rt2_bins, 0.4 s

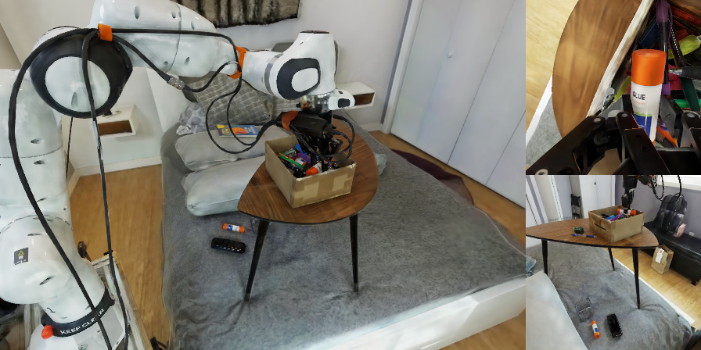R 657 -82 106, 8 -11 -99, -18 98 -12, 27. Camera 138 -533 552, 47 66 -58, 81 -58 -1

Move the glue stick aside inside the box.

0 140 131 132 133 119 172 254
